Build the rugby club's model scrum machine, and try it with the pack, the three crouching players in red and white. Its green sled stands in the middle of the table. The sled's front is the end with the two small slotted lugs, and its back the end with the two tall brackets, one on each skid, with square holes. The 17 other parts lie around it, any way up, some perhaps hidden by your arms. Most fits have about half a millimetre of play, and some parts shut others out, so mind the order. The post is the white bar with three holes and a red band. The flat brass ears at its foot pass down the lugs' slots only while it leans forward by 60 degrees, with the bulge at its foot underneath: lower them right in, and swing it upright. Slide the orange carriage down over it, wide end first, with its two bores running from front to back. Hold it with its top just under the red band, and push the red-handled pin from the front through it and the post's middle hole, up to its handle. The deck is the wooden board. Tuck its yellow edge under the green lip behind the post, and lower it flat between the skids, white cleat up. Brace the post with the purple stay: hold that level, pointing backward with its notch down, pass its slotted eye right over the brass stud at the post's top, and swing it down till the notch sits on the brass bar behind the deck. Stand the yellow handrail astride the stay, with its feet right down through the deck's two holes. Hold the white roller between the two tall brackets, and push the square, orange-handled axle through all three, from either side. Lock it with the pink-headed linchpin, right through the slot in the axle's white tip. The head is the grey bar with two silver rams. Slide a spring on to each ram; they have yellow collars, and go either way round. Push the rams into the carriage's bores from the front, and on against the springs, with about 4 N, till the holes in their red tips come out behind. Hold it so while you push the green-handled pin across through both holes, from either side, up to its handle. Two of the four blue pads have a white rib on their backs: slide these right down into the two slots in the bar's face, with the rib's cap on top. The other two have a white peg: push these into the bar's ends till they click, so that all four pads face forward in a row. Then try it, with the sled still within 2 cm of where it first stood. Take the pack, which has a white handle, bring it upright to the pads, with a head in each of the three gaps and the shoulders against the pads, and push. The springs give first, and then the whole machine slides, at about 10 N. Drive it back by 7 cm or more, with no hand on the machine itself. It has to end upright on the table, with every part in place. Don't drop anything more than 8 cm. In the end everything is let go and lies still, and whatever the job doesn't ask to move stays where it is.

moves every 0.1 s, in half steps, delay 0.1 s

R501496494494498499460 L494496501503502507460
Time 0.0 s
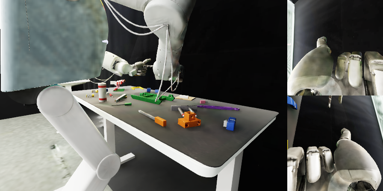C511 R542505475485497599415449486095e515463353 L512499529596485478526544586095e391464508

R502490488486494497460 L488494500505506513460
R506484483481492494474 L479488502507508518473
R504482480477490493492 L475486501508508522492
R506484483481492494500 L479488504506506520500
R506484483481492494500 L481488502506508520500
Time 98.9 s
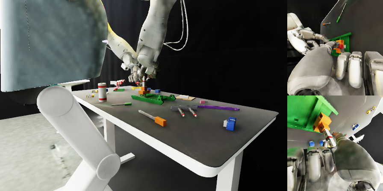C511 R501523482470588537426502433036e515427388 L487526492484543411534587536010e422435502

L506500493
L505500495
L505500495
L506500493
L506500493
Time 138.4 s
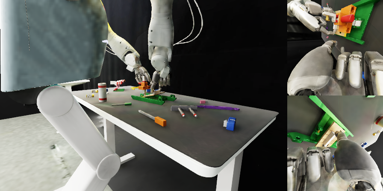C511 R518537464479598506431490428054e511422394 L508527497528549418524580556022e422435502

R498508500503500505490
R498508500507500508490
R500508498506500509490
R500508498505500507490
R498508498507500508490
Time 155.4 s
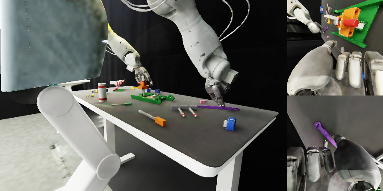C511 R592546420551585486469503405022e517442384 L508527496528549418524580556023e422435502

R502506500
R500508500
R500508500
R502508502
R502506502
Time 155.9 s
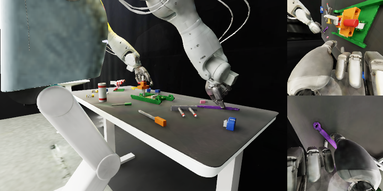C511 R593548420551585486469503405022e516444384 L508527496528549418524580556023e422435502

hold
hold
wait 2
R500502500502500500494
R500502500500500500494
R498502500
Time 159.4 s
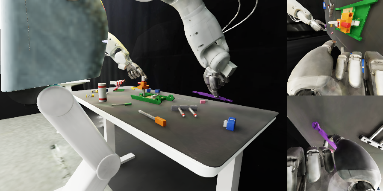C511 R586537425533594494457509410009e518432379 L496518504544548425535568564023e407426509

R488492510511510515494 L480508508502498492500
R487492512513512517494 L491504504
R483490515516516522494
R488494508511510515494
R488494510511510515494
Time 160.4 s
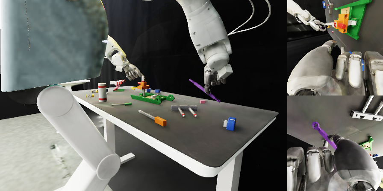C511 R578533432503599512436511424009e520432371 L494520505547547425537566565023e404426511

R486496509511512517494
R483492515514516521494
R486496509509512514494
R486496509509510514494
R483494515514516519494
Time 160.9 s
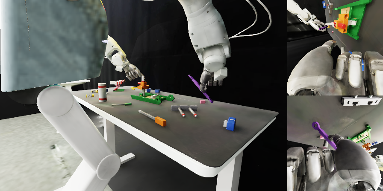C511 R573532435488596524425507434009e520433368 L494520505547547425537566565023e404426511

R486496509511512515494
R486496509509512516494
R481494514512516521494
R485496511511512515494
R488496510511512515494
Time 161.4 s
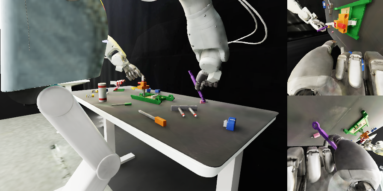C511 R569530438477590537417501444009e521435364 L494520505547547425537566565023e404426511

R483494515512516519494
R485496511509512514494
R486496509509512514494
R481494512512516521494
R486496509509514516494e500512480
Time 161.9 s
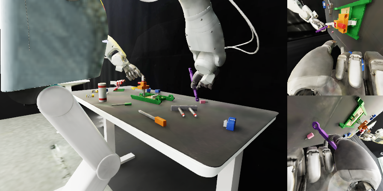C511 R564529442468581550411492455009e521437361 L494520505547547425537566565023e404426511

R485496511509514514494e500512480
R481496512512516519494
R485496511509512514494
R485496511507514516494
R483494515510518519494
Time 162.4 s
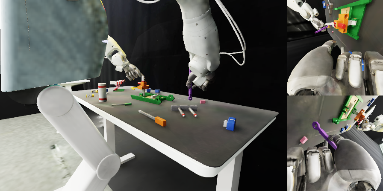C511 R560528445464572560408483465009e521439357 L494520505547547425537566565023e404426511

R486496509509514514494
R485496511509514516494
R483494515510516519494
R485496511509512514494
R485496511507514516494
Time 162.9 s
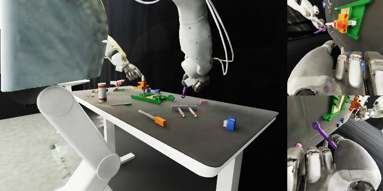C511 R555526449462559572408470476009e520441355 L494520505547547425537566565023e404426511

R481496514510518520494
R485496511509514516494
R485496511507514516494
R483494515508518518494
R483498511507514514494
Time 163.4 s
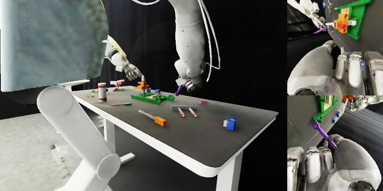C511 R551525452464547581411458485009e520443353 L494520505547547425537566565023e404426511

R483496511507514516494
R481494514508516520494
R485496511507514516494
R485496511507514516494
R481496514508516518494
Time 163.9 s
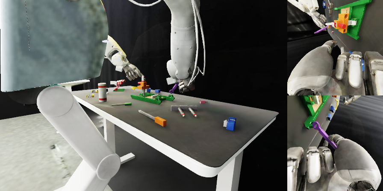C511 R545524456470535589418444494009e520445351 L494520505547547425537566565023e404426511

R483498513507514516494
R483496513507514516494
R480494516508516520494
R481494512507514518494
R481494512507514516494
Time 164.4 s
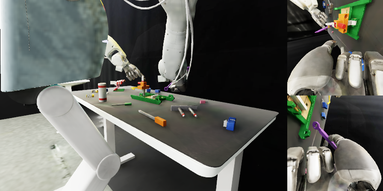C511 R541523459477525594427432500009e519448351 L494520505547547425537566565023e404426511

R481494514507516518494
R481496514507514518494
R483496515507514518494
R480496516507514518494
R480494516507514518494
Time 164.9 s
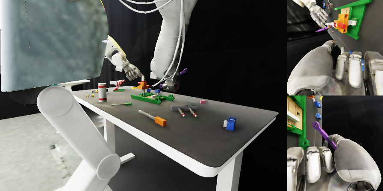C511 R535521464488515598441419505009e518452351 L494520505547547425537566565023e404426511

R481494514505514517494
R478494516507514518494
R478494516507514518494
R479496514504512519494
R478494516506512520494
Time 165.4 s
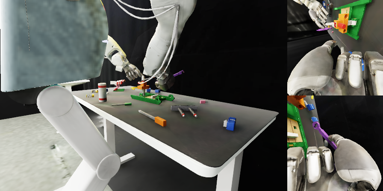C511 R529520468499509600457410507009e517456353 L494520505547547425537566565023e404426511

R478494516507514518494
R478494516505514517494
R478494518504512519494
R478494518506512520494
R486496509504508511494
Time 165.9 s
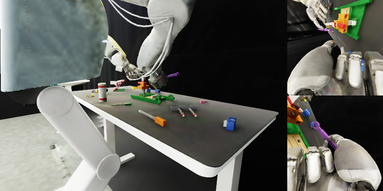C511 R524518472510504599475403506009e516461355 L494520505547547425537566565023e404426511

R486498509502506511494
R483496513503508515494
R481494514505508515494
R485496511503508513494
R486498509503508513494
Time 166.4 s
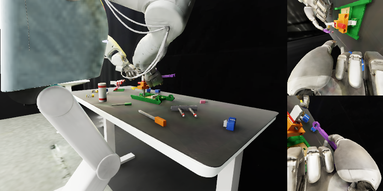C511 R520517475516502599485401505009e515464356 L494520505547547425537566565023e404426511

R484498509504506511494
R486498509502506509494
R488498508502506509494
R489498506502504509494
R491498504502504509494e490518498
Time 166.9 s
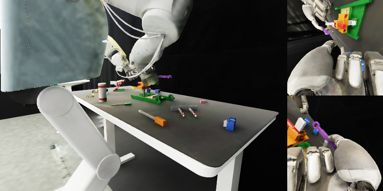C511 R516516477522501598495400502009e513468358 L494520505547547425537566565023e404426511

R491498504503504507494e490520498
R493502503
R496502501
R494504499
R495504497
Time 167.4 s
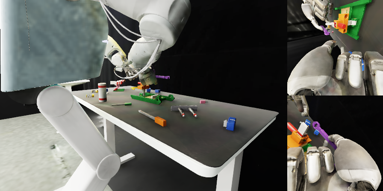C511 R515516478524501597499400501009e512471358 L494520505547547425537566565023e404426511

R495504497
R495506497500500502494
R495506497
R495506497
R495506497e491516494
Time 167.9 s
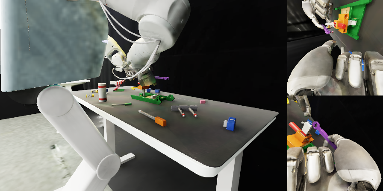C511 R513517477524501597500400501009e511471358 L494520505547547425537566565023e404426511

R495504497e489516494
R492506498500500502494
R494504499
hold
hold
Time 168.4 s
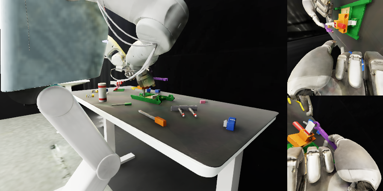C511 R512519476524501597500400501009e510473357 L494520505547547425537566565023e404426511

hold
hold
R498500498495500503494
R497500495489500504494
R497498495491500502494
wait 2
